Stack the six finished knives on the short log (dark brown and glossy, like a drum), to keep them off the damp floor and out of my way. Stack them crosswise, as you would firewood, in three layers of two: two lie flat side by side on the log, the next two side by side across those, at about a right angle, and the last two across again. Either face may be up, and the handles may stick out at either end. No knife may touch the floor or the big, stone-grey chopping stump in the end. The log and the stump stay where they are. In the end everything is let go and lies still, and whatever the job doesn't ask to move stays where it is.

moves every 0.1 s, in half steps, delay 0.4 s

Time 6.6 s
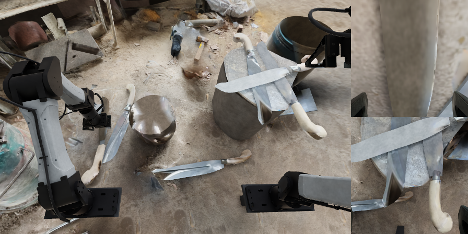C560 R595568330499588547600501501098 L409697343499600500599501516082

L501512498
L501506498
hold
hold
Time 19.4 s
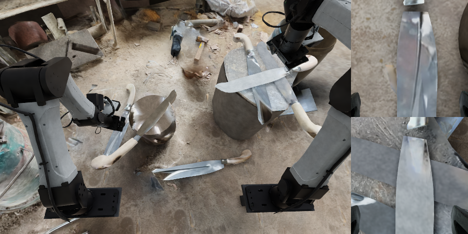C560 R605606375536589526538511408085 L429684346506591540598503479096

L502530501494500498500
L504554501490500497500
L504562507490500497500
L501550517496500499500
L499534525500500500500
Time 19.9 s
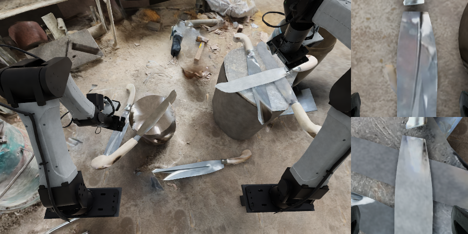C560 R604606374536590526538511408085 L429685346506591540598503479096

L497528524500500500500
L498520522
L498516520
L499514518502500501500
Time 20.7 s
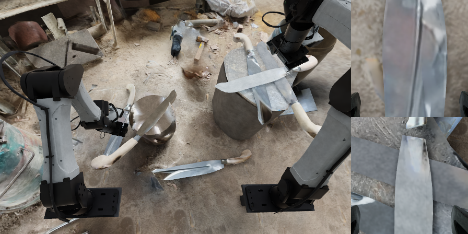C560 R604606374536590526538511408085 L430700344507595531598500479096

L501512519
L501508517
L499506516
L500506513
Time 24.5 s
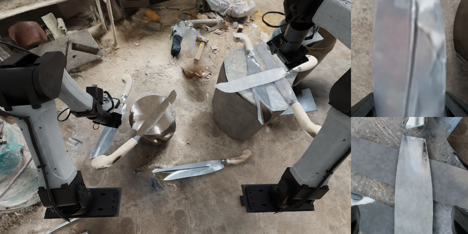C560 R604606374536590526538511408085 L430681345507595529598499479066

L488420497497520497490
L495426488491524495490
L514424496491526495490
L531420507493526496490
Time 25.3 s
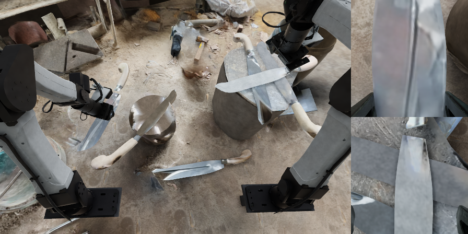C560 R604606374536590526538511408095 L426662347510594531596499472066

R506568502481502501500 L594476513493522494490
R506562502485502502500 L591478518495518494490
R506546502489502501500 L583480524497514495490
R506536502492502500500 L584496527495514494490
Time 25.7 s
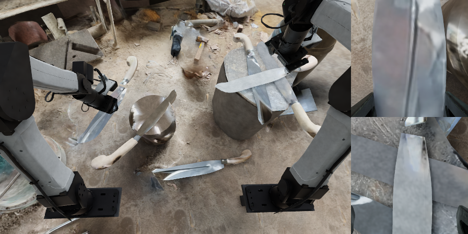C560 R604609374536590523538509408095 L434654350514594530592498462066

R506534502492502500500 L580514526495514494490
R506532502492502500500 L571530521493512496490
R506522502 L547538510488508497490
R505516504 L525548507490504497490
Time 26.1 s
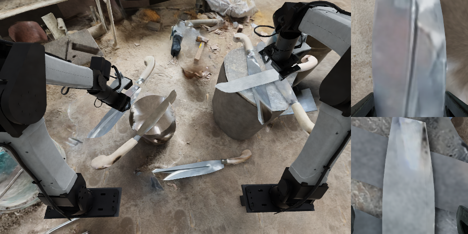C560 R604618374535592516538501408095 L449651352519594528588497452066

R507510504 L511548512495500496490
R508512502 L510548515
R507514504 L509546517
R505514504 L510544515
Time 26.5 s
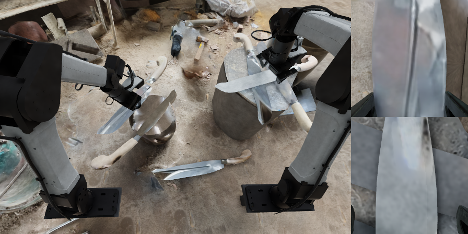C560 R604622374535593513538498408095 L458652354521594525584496446066

R505516504496502499500 L507542510
R506516502 L508542509
R507516504 L507542504
R507512504 L506544502
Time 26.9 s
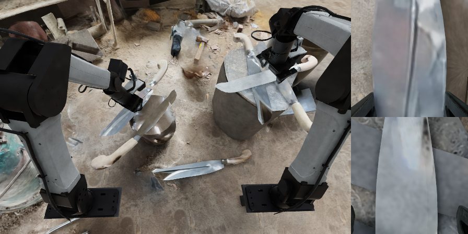C560 R604622374535593513538498408095 L459657354522594525584495447066

R507508504 L506542502
R507508504 L506538500
R507508504 L505534497494502498490
R507508504 L505530497494502498490
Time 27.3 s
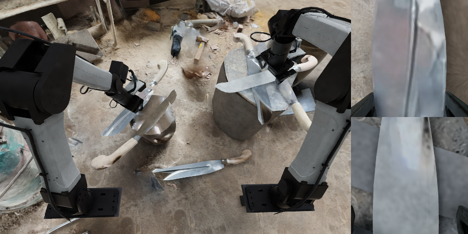C560 R604623374535593511538497408095 L459659356522594526585495447066

R507508504 L505528497494502498490
R507506504 L505528497494502498490
R505504506 L505528497494502498490
R503504505 L505524497
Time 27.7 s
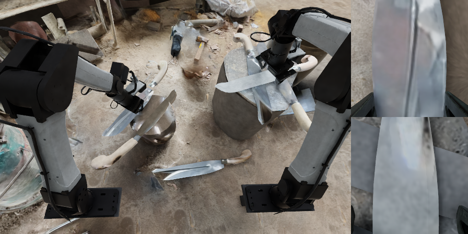C560 R604623374535593511538497408095 L459661356522594526585495447066

R503504505 L506512502
R503504505 L506498508
R503504505 L505494510
R503504503 L504494507
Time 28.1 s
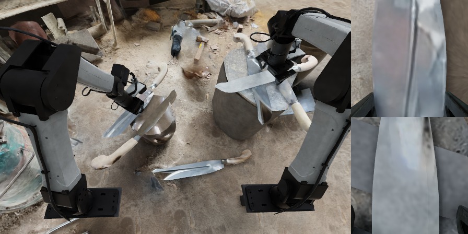C560 R604624374535593511538496408095 L459664355522595524585494447066

R503504503 L503496505
R503504503
R503504503
R503502503
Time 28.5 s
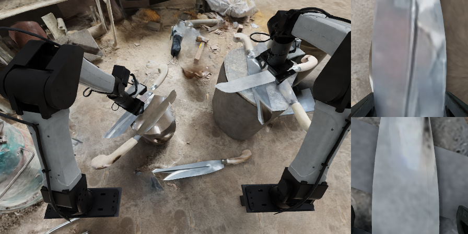C560 R604624374535593510538496408095 L460664355523594524584493447066

R503500503
R503496503
R503496503500502500460 L499502496498500501514
R503498503502502501460 L499502496498500501513
R503496505504502501460 L499502496498500501511
R503496505504502501460 L495510482495500503500
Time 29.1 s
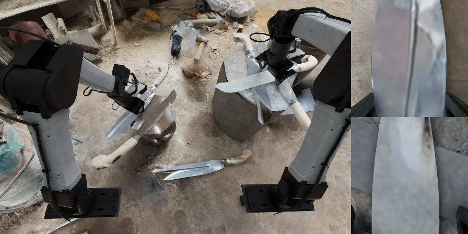C560 R604624374535593510538495408095 L460664356523594525584493447066

R503496505504502501460 L490518470491500503500
R501496504504500501460 L490518470490500505500
R501496504 L490518470491500503500
R503484505 L486486471491498503500
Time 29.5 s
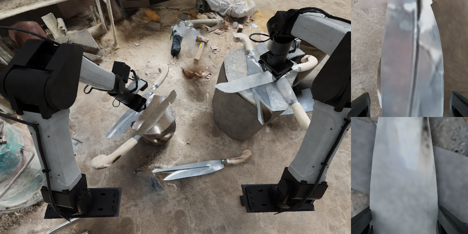C560 R604624373536593509539494408057 L461662360524593528584494446077

R503472505 L482454476493496504500
R501464504 L481430486495496503500
R501434504 L457396489499486502500
R501406504 L431384486499476502500
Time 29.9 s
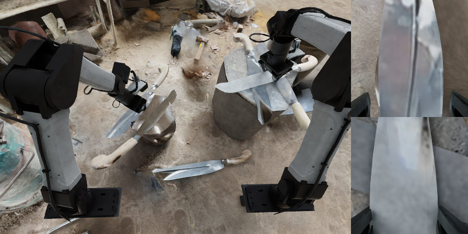C560 R604624373536593509539494408057 L461663358524593527584494446077

R501364502507500498490 L400382477499468502521
R503332490 L386390471497464503521
R504364478 L394416463493466504511
R504412464495500494490 L407438460489472503500
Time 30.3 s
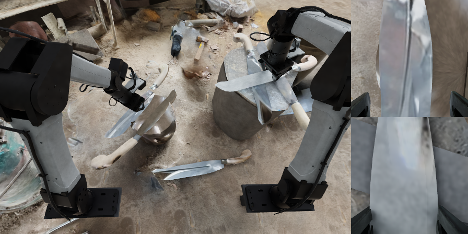C560 R604623375534594509538494408057 L459654356524594526585493448077

R504462451487500496490 L419448464489474503500
R503472455487500496490 L441458474491482502500
R505468470495500494490 L441444483497482503500
R504464478 L437430488501480502500
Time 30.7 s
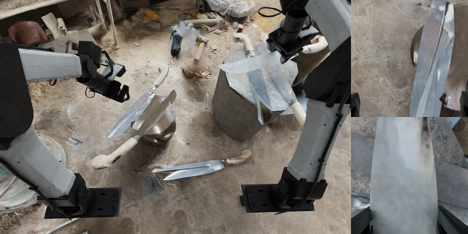C560 R604605381533593516538503408057 L443637355519593532592494462097

R505462485 L428420489503478503500
R505462489504500495490 L438426492505482504500
R505462491506500495490 L449436489503486503500
R506464495506500495490 L458444486501488502500
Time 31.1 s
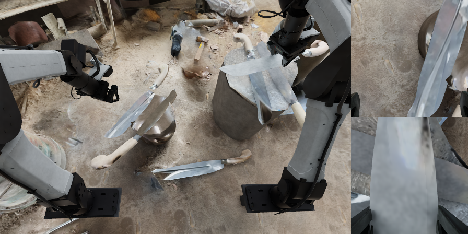C560 R604606377533594510538496408057 L435634350517595528595492470097

R504468499507500496490 L460448486501490502500
R504472501507500496490 L463446491503490503500
R502480501505500497490 L468448495503492503500
R499490502 L472452496505494504500
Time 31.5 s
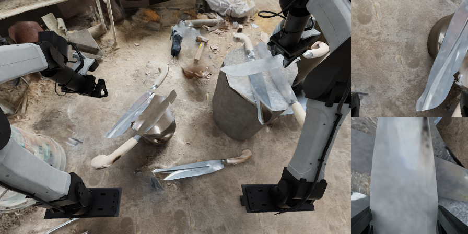C560 R604605375533594507538494408057 L426626348514594530598492480097

L474454496505496504500
R499506502 L476456495505496504500
R499508502 L475456499505496504500
R499508502 L475454499505496504500
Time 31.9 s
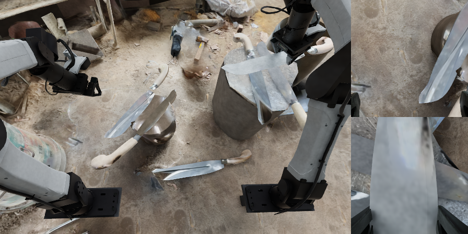C560 R605601374535593510538496408057 L421623346513595530598492485097

R499508504 L479458500505498504500
R499508502 L485462502505500504500
R499506504 L489464503505500504500
R499508502 L489466503507500504500
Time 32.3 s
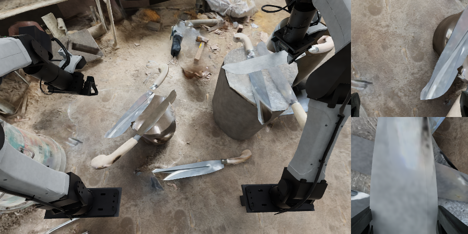C560 R605601374535593510538496408057 L419622345512595530599491487097

R499508502 L488466505507500504500
R499510502 L489466503507500504500
R499510502 L491470503507500504500
R499510502 L493480502
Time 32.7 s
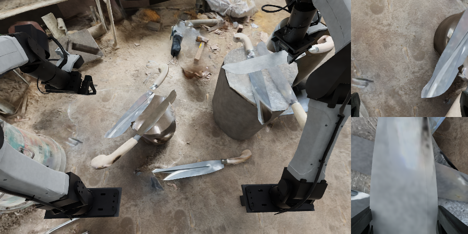C560 R605600374535593511538496408057 L418621345512595529599491488097

R499510502 L496494499
R498510501
R499510502 L498504499
R499510502 L500504500
